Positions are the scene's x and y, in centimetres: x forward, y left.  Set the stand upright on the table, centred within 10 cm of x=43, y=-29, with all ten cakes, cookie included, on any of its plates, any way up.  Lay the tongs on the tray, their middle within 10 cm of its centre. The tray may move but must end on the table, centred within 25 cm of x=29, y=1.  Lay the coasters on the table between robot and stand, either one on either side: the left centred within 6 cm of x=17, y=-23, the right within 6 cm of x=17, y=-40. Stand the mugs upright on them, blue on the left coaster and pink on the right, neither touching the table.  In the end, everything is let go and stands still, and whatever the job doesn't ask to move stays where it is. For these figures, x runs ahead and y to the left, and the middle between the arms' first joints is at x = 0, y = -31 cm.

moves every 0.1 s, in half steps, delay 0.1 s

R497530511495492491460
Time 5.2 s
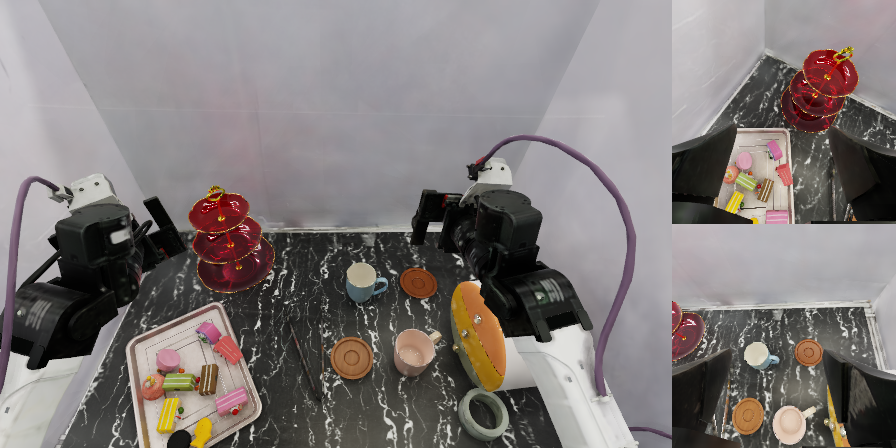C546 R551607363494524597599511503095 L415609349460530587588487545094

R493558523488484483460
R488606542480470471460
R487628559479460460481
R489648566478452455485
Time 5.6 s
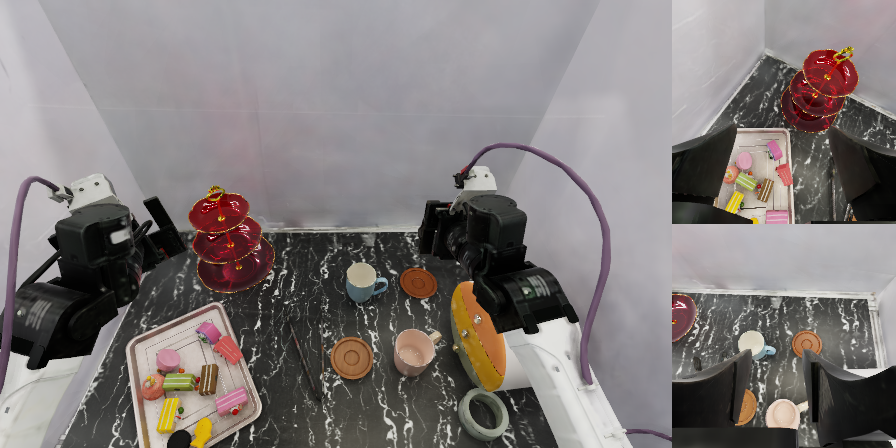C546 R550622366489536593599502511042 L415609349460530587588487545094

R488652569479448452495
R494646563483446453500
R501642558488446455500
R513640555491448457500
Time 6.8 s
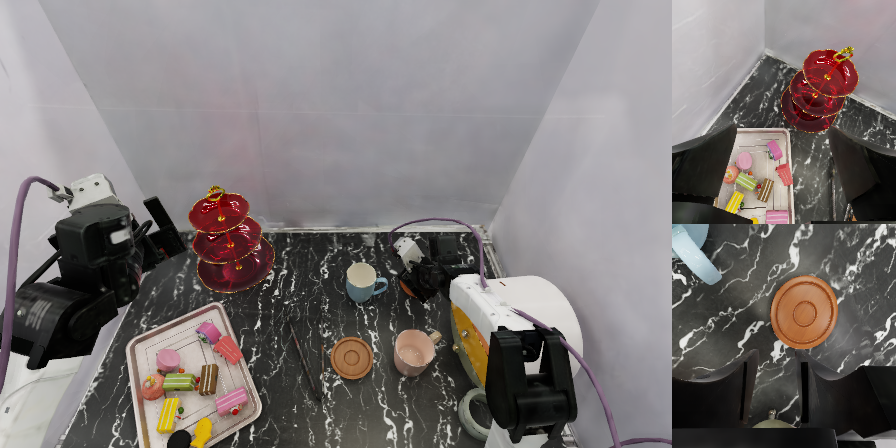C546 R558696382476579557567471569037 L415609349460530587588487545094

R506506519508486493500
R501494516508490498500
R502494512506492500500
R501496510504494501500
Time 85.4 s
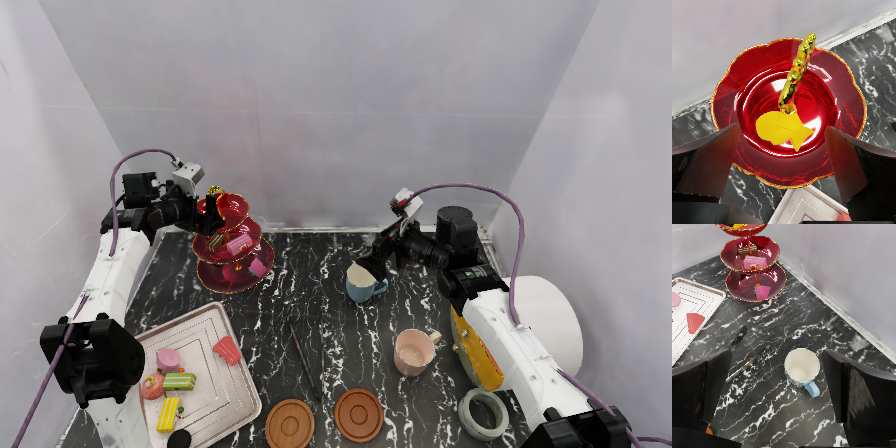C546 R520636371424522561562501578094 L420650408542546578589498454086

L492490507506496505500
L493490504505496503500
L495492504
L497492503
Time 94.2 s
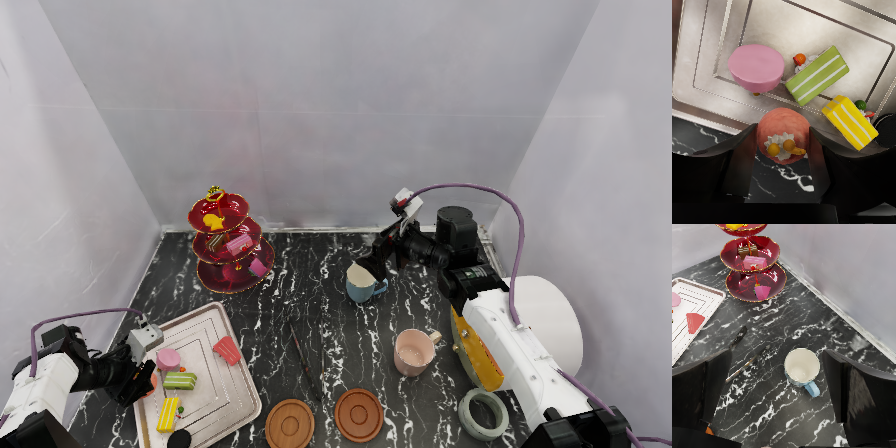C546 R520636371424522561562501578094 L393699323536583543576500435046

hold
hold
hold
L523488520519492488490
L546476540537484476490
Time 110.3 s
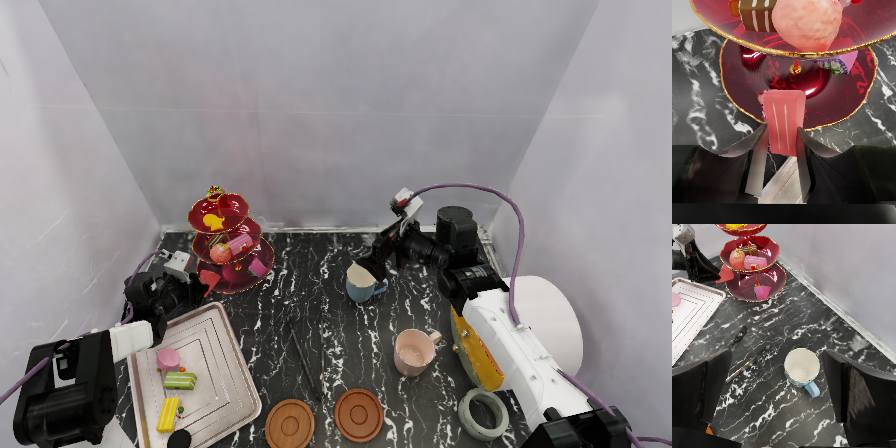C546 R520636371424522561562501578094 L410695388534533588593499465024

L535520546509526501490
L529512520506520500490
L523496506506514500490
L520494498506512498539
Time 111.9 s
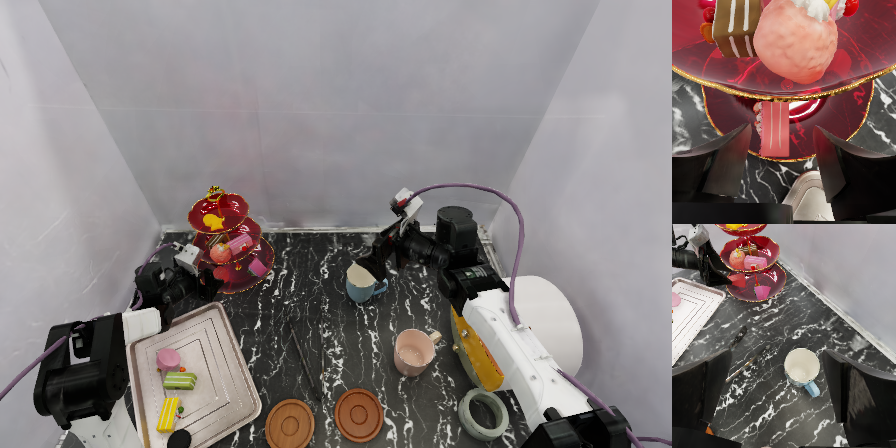C546 R520636371424522561562501578094 L414696394543531585589500455062

L496502499
L496504499
L497504499
L497506497
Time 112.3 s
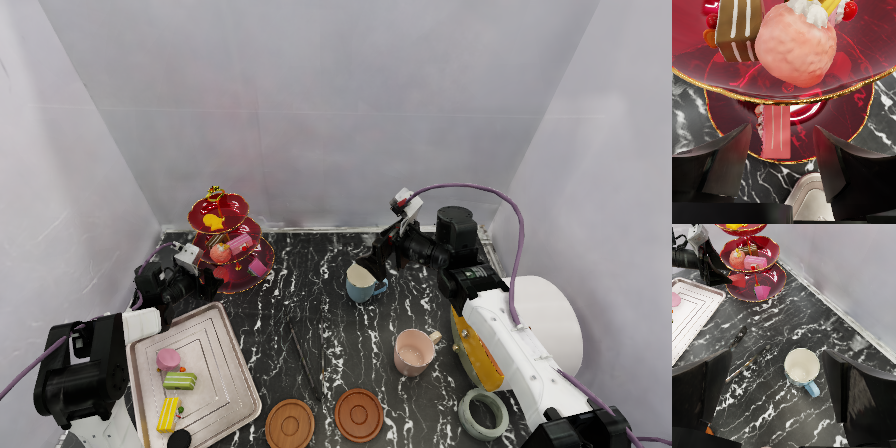C546 R520636371424522561562501578094 L414695394543530585589501455062

L499506496
L499506496
L499506498
L493486479
L486466460497496499500
L483448417496486499500
L476430384498476501500
L474444357489468504528
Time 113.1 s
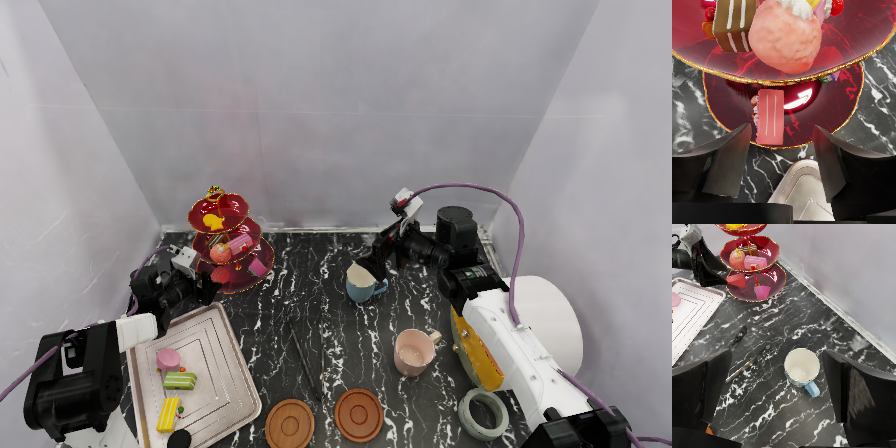C546 R520636371424522561562501578094 L414690384540531586591501458062

L474470349478464505528
L474508355467464502520
L472542356456466501500
L474560362451468498500
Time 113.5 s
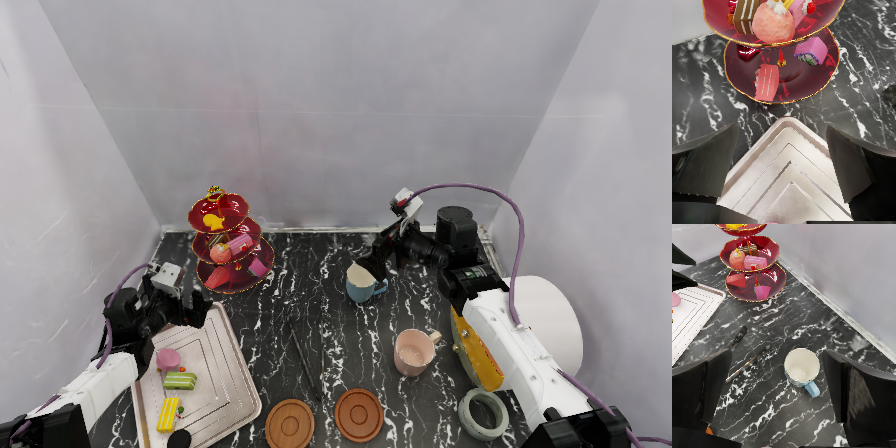C546 R520636371424522561562501578094 L412681363527534590595504470090

L476564363449468499500
L479562364452470500500
L481560364452472500500
L481560366452472500500
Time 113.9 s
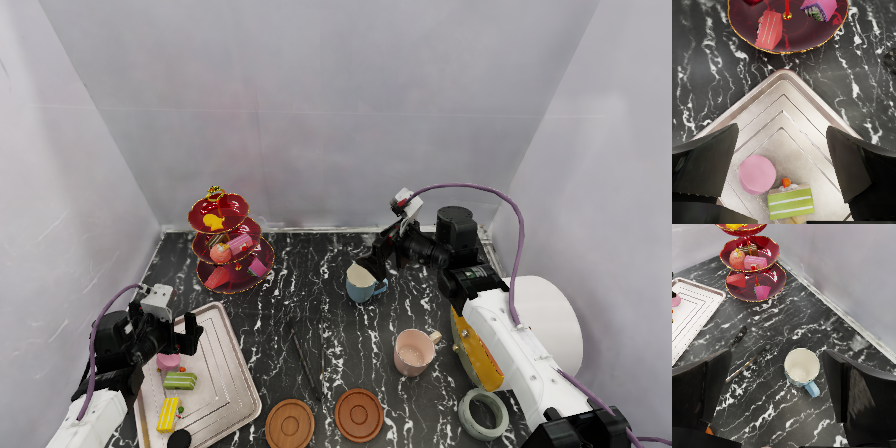C546 R520636371424522561562501578094 L410684345515547587598502482090

L483562365450474501500
L487560370452476500500
L487560376454478500500
L488556395458480500500
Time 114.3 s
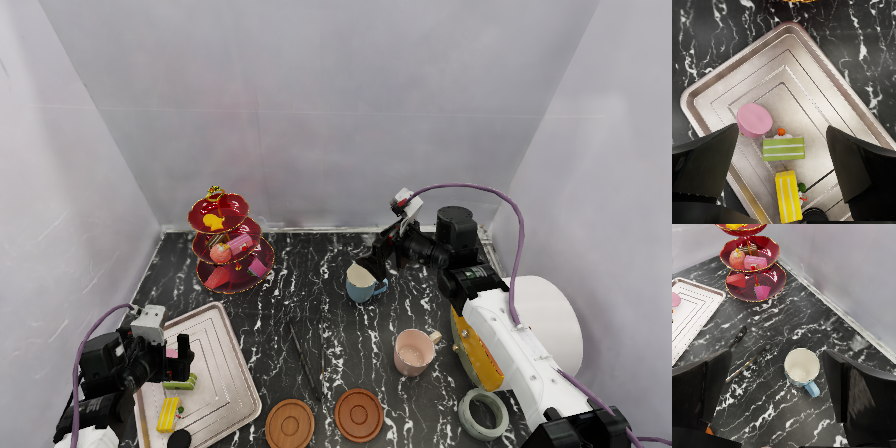C546 R520636371424522561562501578094 L408686330506558581600502492090

L492552413464484499500
L495546437470490499500
L495538456476492497500
L495532470480494498500
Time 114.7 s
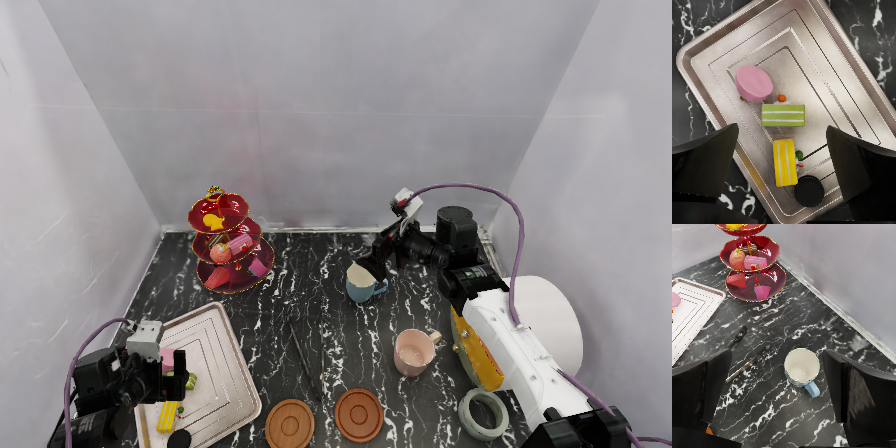C546 R520636371424522561562501578094 L408689322502565576600501496090

L495524478485494498500
L496522480487496500500
L497520482487496500500
L497518484489496499500
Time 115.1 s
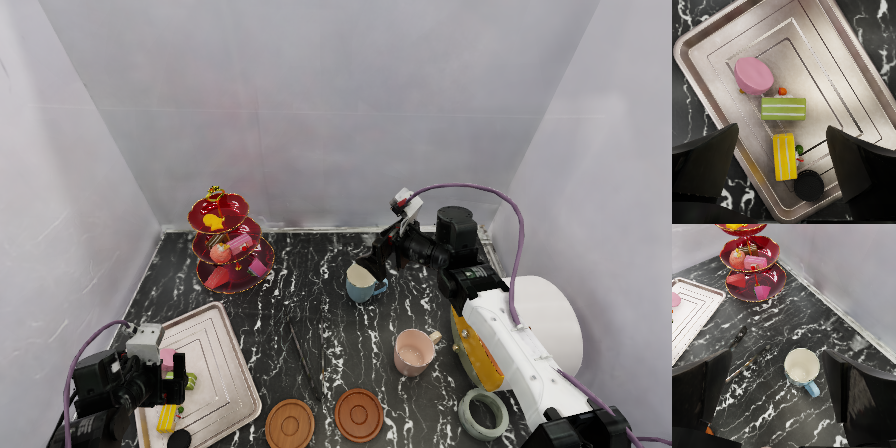C546 R520636371424522561562501578094 L407690320501567574600501497090

L496514489491498499500
L498510494
L499504498
hold
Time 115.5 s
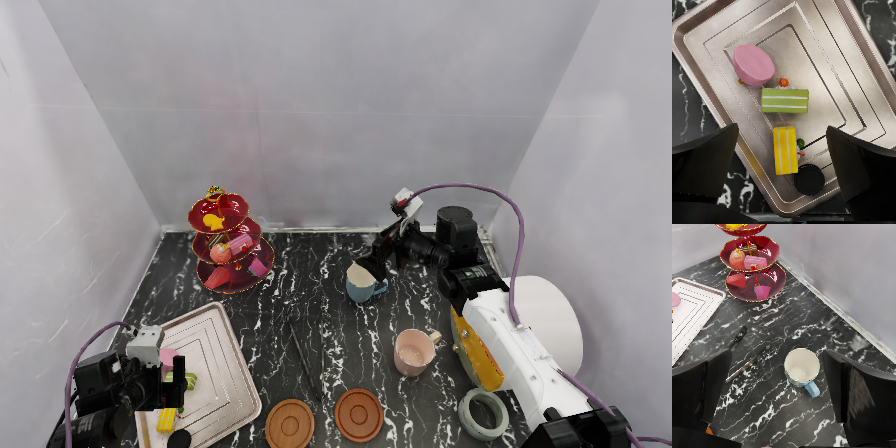C546 R520636371424522561562501578094 L407692319500570571600501499090

hold
hold
hold
L501498502
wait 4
L498496540513506502500
L495492579525510505500
L495512592525514505500
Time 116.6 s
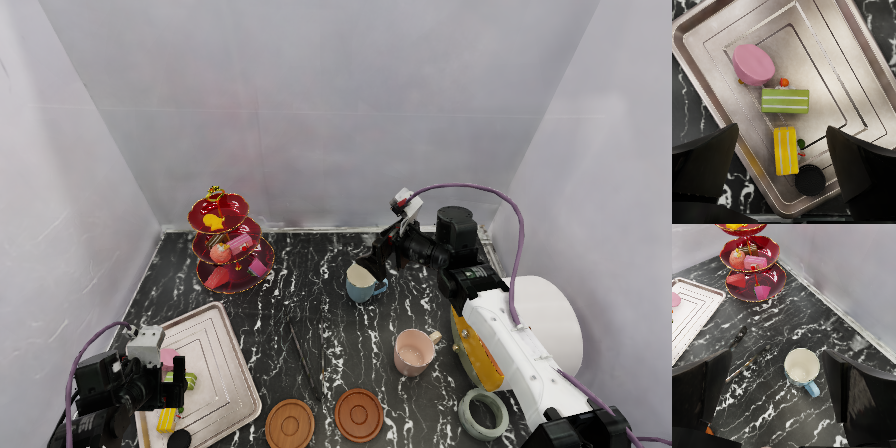C546 R520636371424522561562501578094 L406693321500569572600501498090

L497528591523514506500
L502544560516510503500
L504550534511506503500
L505536517511504501500
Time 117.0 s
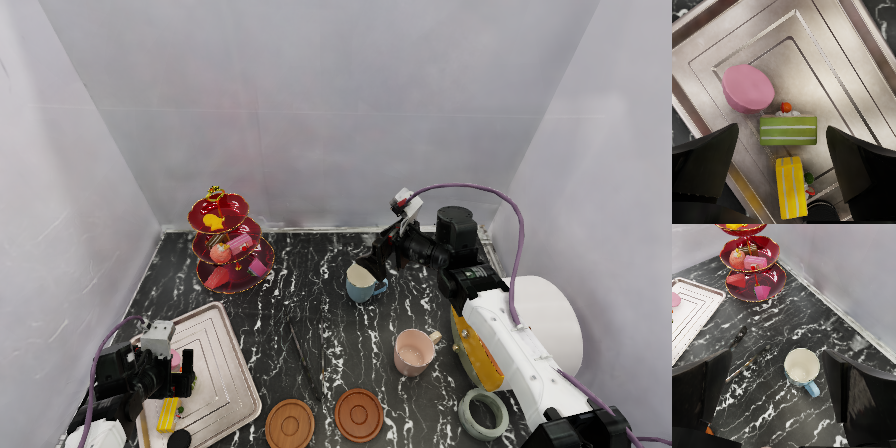C546 R520636371424522561562501578094 L406704327504570572600501494090

L505526511506504500500
L503512503502502499460
L501502496498500501460
L501496496500500500460
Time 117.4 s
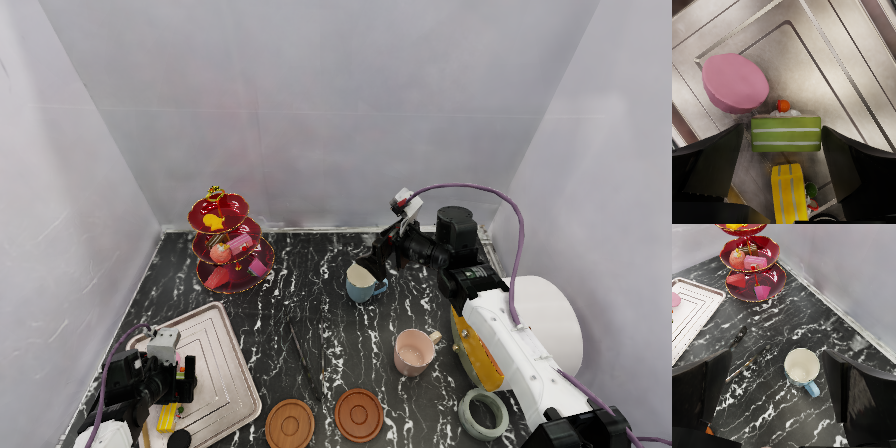C546 R520636371424522561562501578094 L406708326504570571600501494055

L501496497500500500460
L501498497500500500460
L504498499500502500460
hold
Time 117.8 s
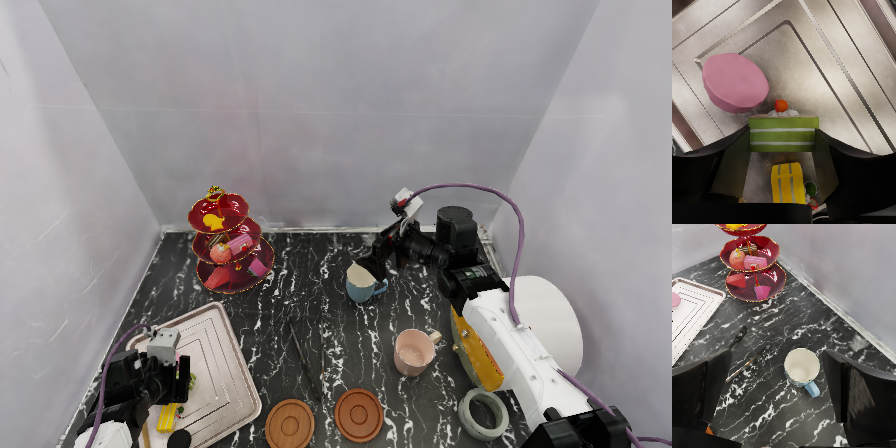C546 R520636371424522561562501578094 L406708326504570571600501494055

hold
L503484497
L501470496
L500450494
L499430498
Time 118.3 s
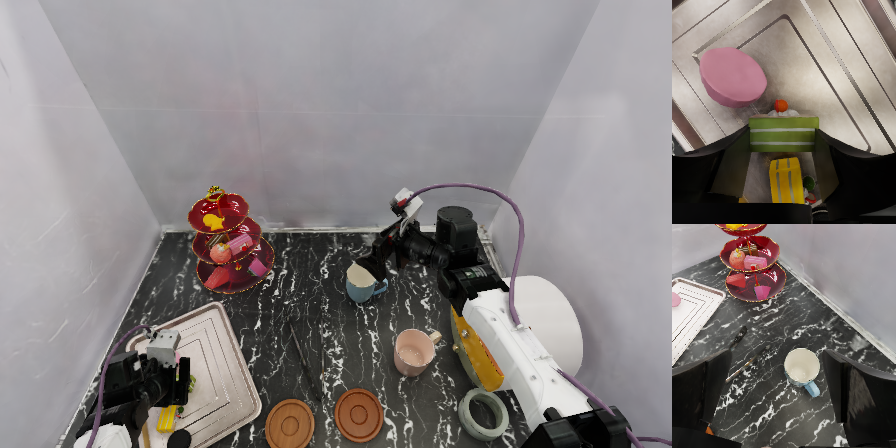C546 R520636371424522561562501578094 L407707324505572570600500493055

L497426505
L497434503
L500460500
L499476498
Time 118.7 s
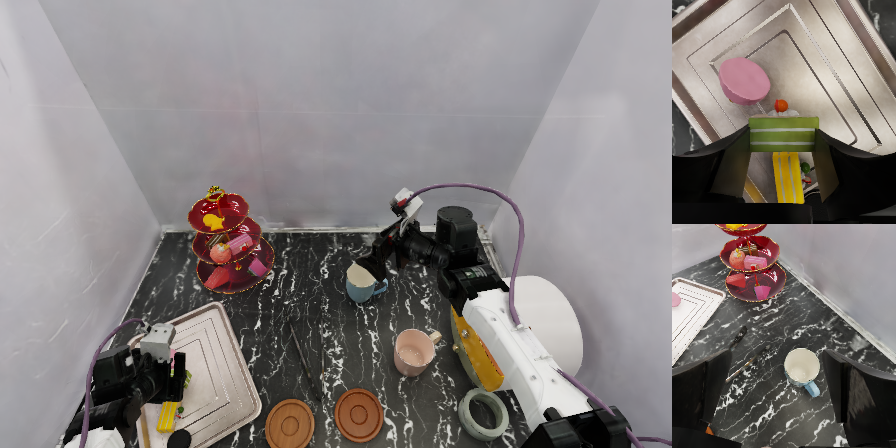C546 R520636371424522561562501578094 L407699324504571571600501493055

L499480504
L497478509
L496474514
L496474514506500500490
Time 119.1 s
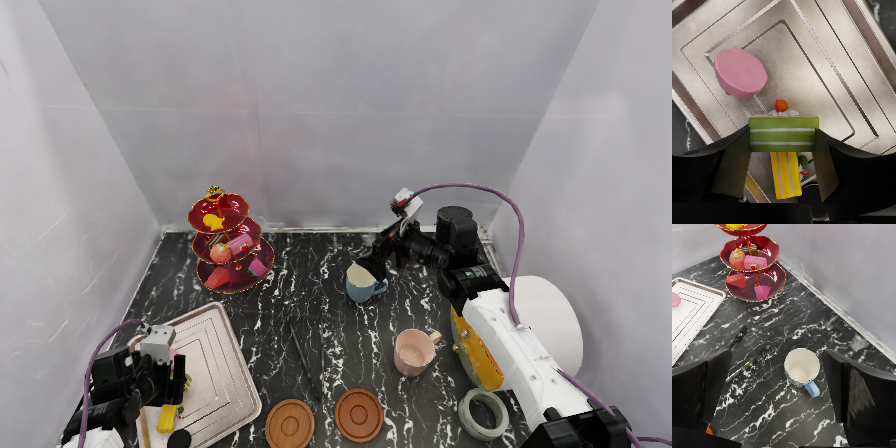C546 R520636371424522561562501578094 L407700323505572569600500493055

L496476514506500500490
L497484509
L499494504
hold
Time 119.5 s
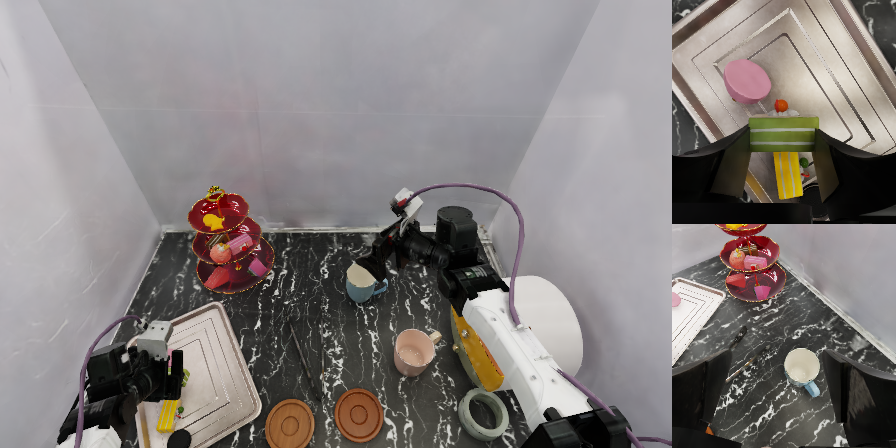C546 R520636371424522561562501578094 L407696325505570571600501493055

hold
hold
L496464520515480502490
L489426539532462501490
L500418575547458502490
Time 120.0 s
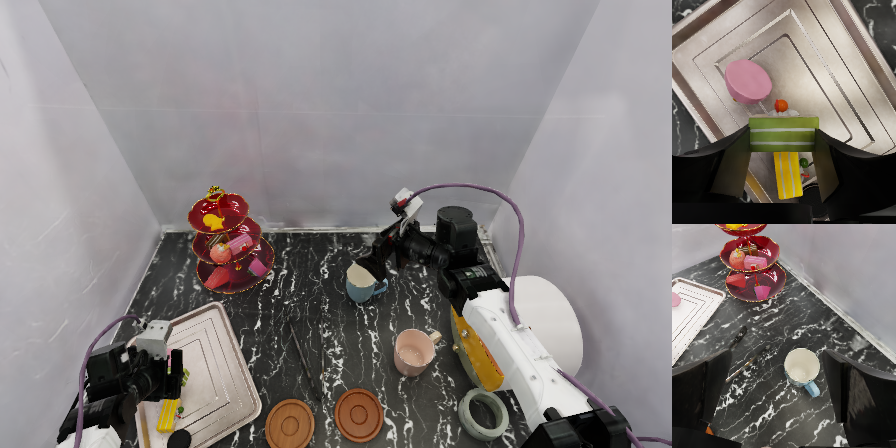C546 R520636371424522561562501578094 L407695325502569572600500497055

L511418610557462501490
L521454613550470499490
L521482602541476498490
L519492588537478499490
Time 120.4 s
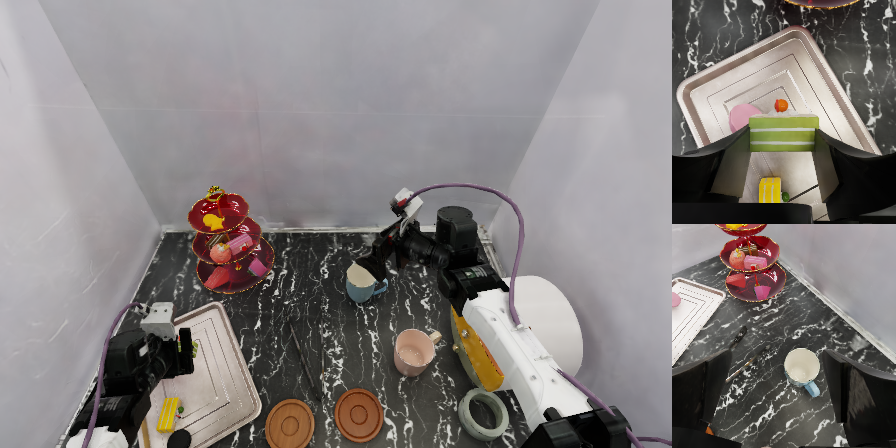C546 R520636371424522561562501578094 L413687339496554584600501505055

L521492581535480499490
L522478585539482498490
L524474589539484498490
L523462595543484497490
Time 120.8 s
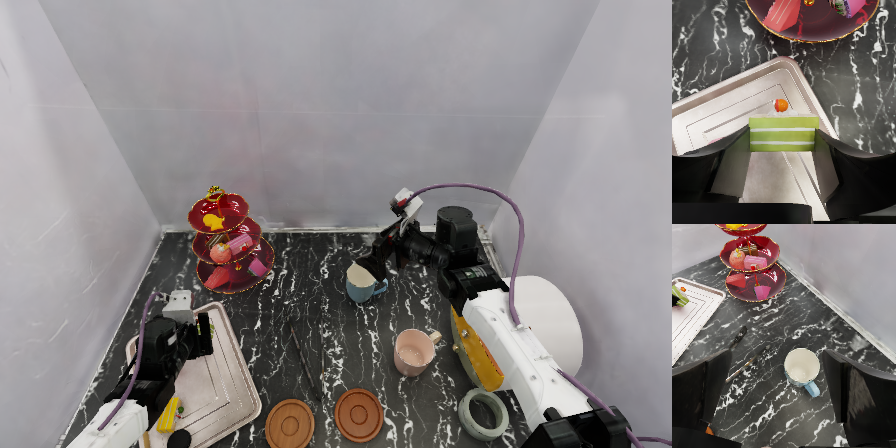C546 R520636371424522561562501578094 L418690351493545589600501508055

L526446603547484496490
L530446604545486496490
L533448605542486495490
L533468592532488496490
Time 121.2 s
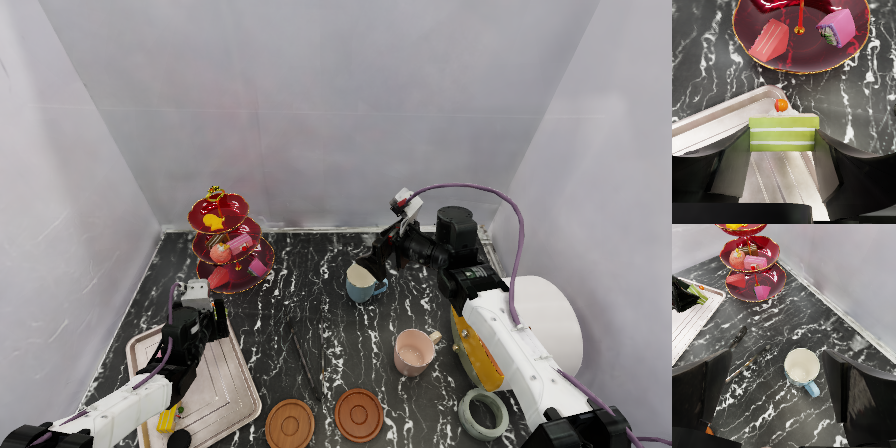C546 R520636371424522561562501578094 L424691364491536593600501509055

L529486581522488497490
L523492568514490498490
L518490559510490497490
L511488568510490497490
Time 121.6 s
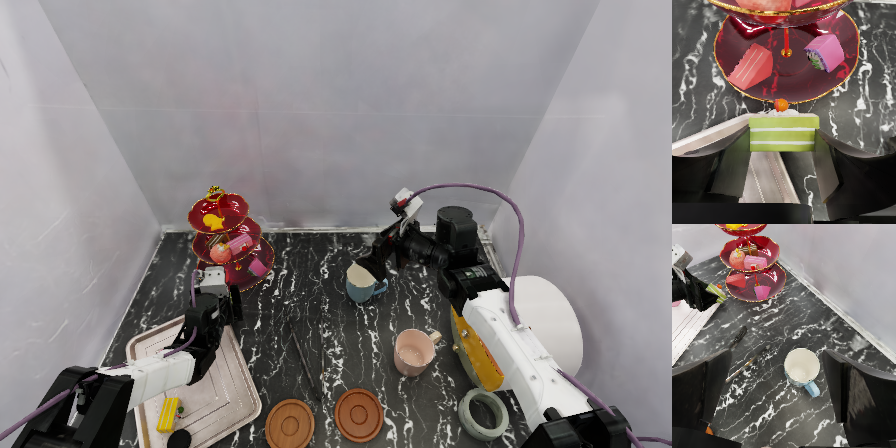C546 R520636371424522561562501578094 L429693375490534594599501510055

L504492580510488497490
L498500587508488498490
L491504586508486498490
L491508572511488496490
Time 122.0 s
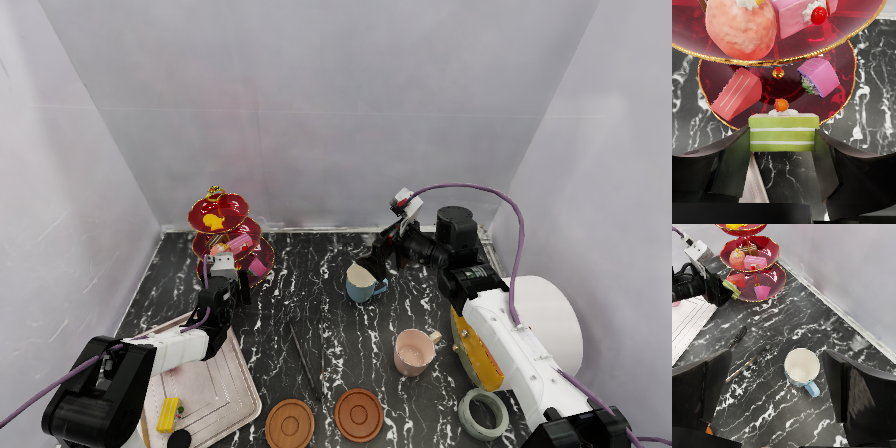C546 R520636371424522561562501578094 L431695388489533594599501511055

L485512561515486495490
L482524537513488496490
L482526524513488496490
L487506510510490499490
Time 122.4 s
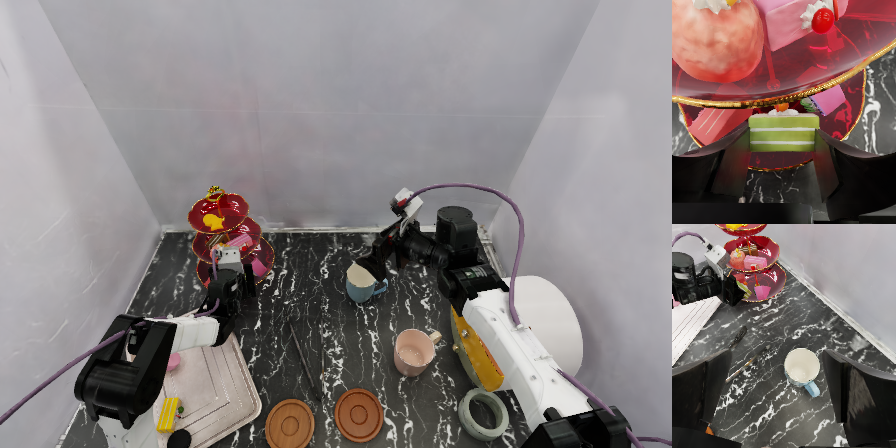C546 R520636371424522561562501578094 L431702394488534593599501513055

L488490502506492500490
L489488497503494501529
L489488497503494501529
L489488497502494499527
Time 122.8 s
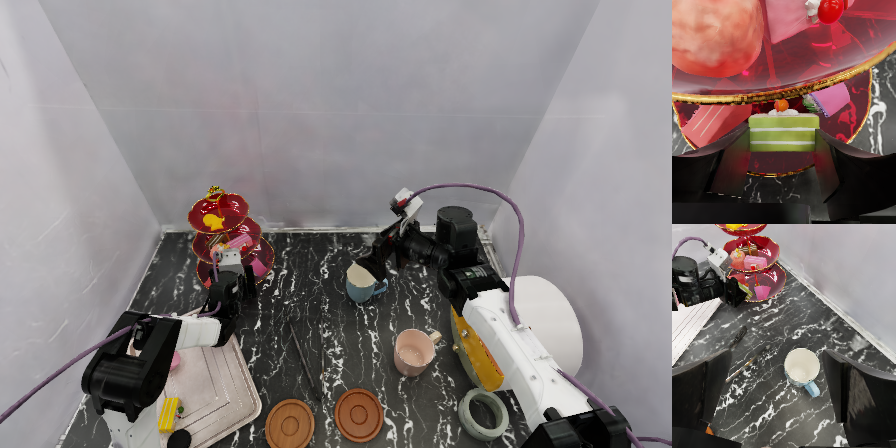C546 R520636371424522561562501578094 L430702395486532594599501514080

L492490496502494499500
L494490495
L494490495
L496492495
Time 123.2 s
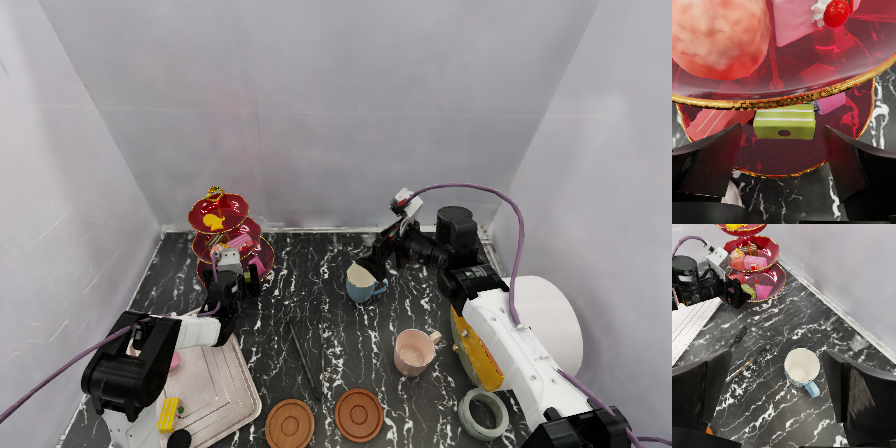C546 R520636371424522561562501578094 L430702395486532594599501515083

L496492495
L497492497
L499492498
L501494497
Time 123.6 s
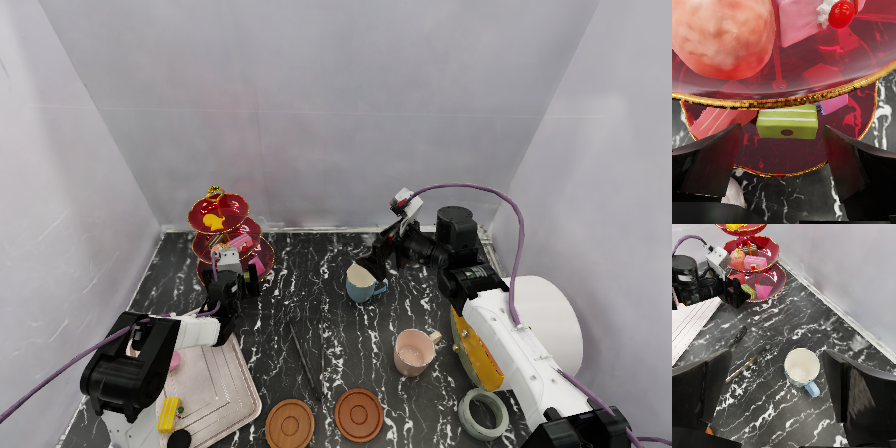C546 R520636371424522561562501578094 L429701395484532594599501516083

hold
hold
L501504497
hold
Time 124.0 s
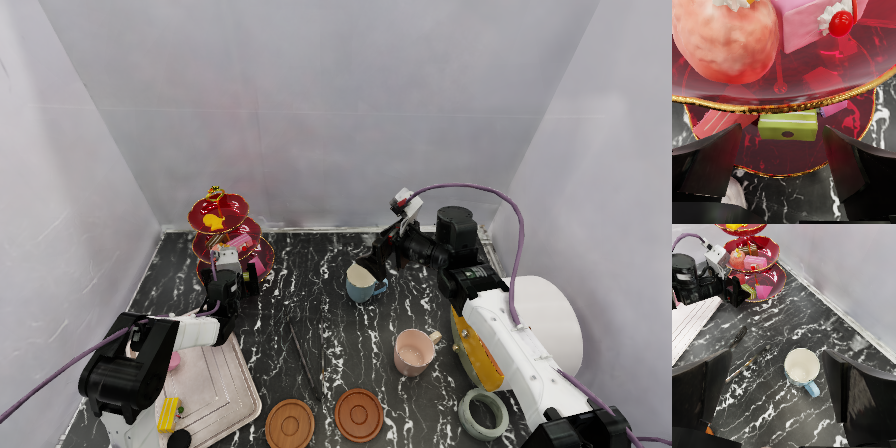C546 R520636371424522561562501578094 L429701395484531594599500517083

hold
hold
hold
hold
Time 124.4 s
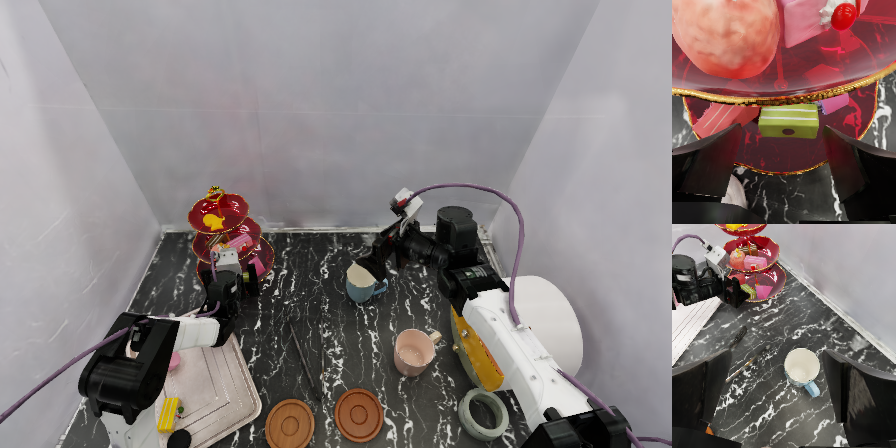C546 R520636371424522561562501578094 L429701394484532594599501517083

hold
L502478485
L504460465
L502442424500508500500
L500432398498514501500
L484456381485526505500
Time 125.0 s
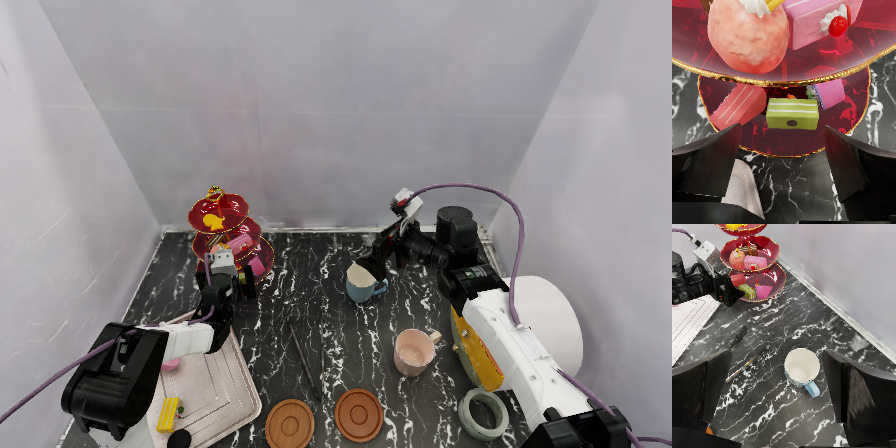C546 R520636371424522561562501578094 L427693385485529595599499516083

L470482384473536508500
L460516399462542514500
L450544407453544517500
L461560414448548516500
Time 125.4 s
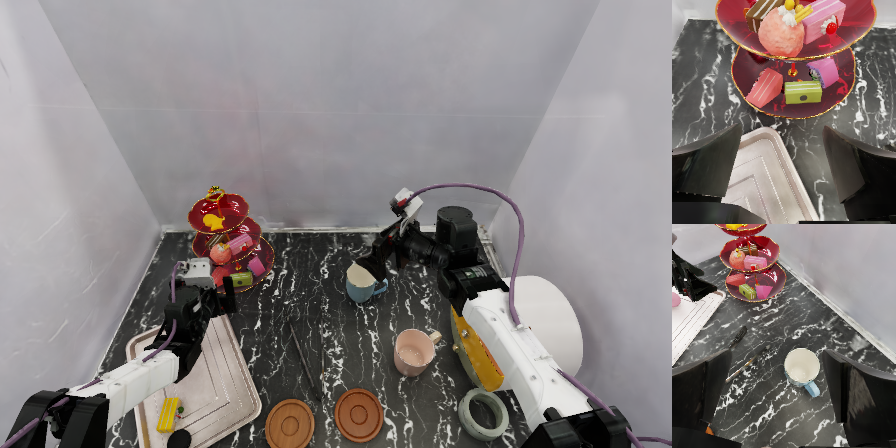C546 R520636371424522561562501578094 L420683371495532595600502504083

L469566413446550515500
L473562414447550512500
L476550417453550510500
L478534423457548509500
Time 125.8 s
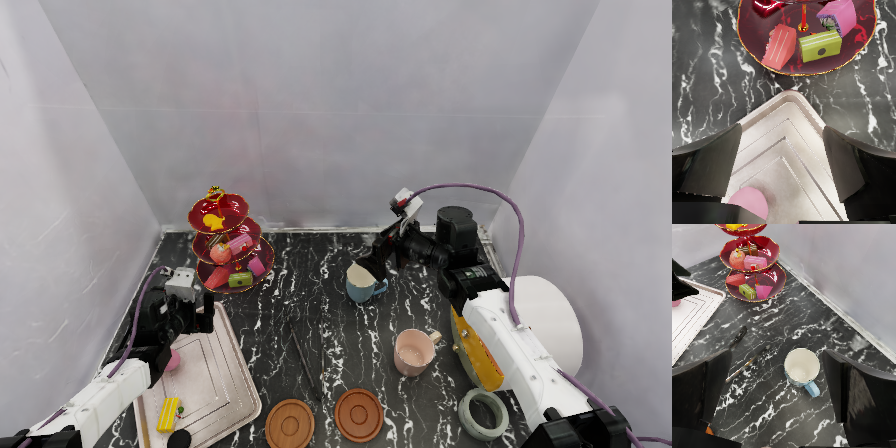C546 R520636371424522561562501578094 L411690359507552585599508487083

L479518431463548507500
L480508435466546506500
L479508433468546504500
L481512431465544502500
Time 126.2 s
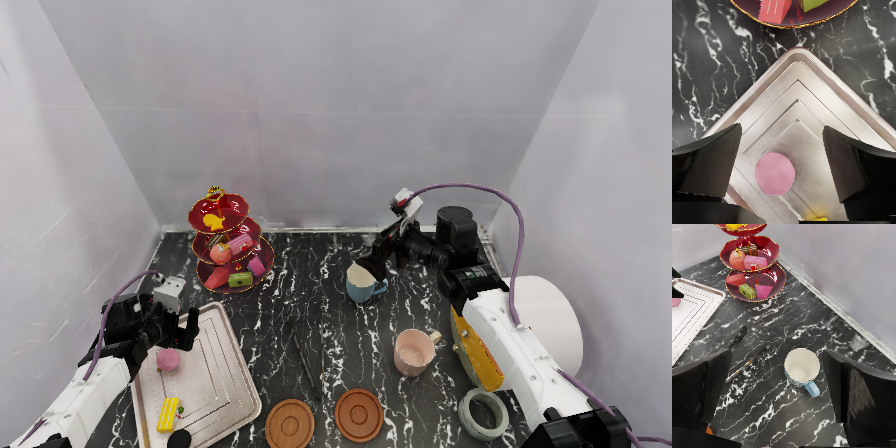C546 R520636371424522561562501578094 L404691351516564575595510471083

L480512429465544502500
L482516428465544501500
L481522426464544499500
L486522427463542497500
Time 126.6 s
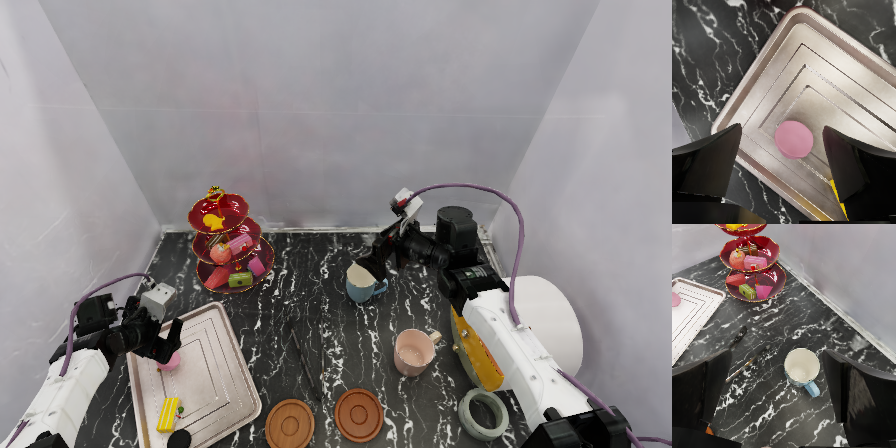C546 R520636371424522561562501578094 L397691343522574564589511457083

L489518430465540494500
L497512442470536492500
L503510449476530491500
L513508462482522489500
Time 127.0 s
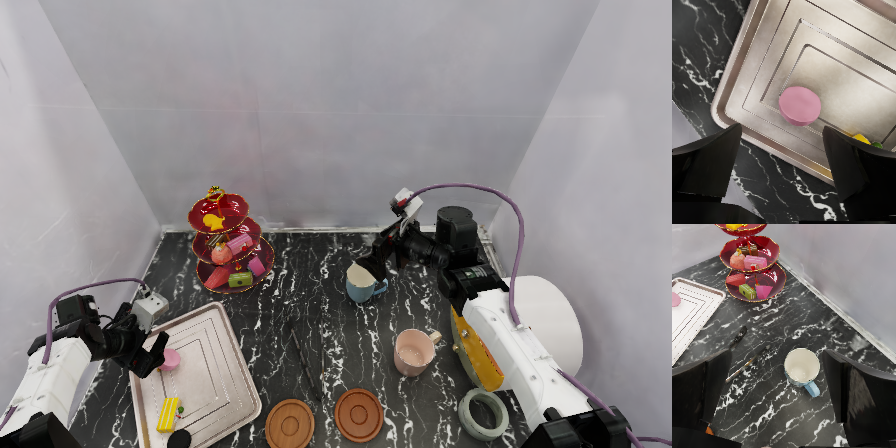C546 R520636371424522561562501578094 L392692336526582551583508444083

L519504473488516487500
L519502486491512486500
L516500491493508485500
L515498493493506485500
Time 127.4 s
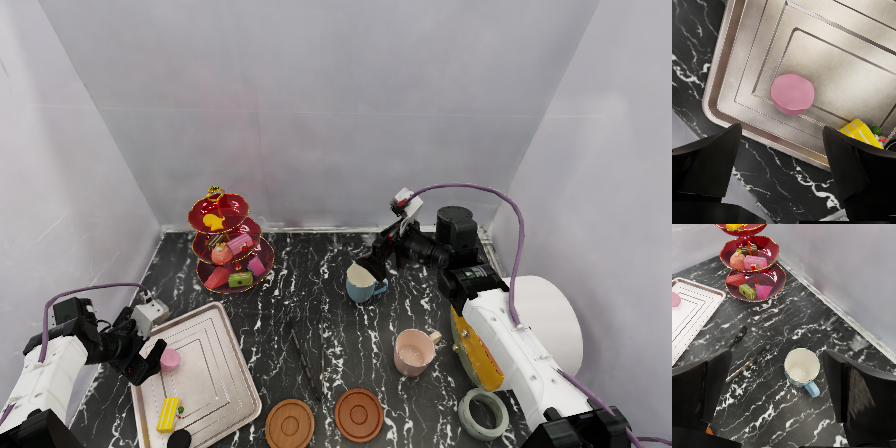C546 R520636371424522561562501578094 L392693334528584547580507440083

L515498495493506485500
L515500495494504487500
L516502491495504489500
L512502490496502493500
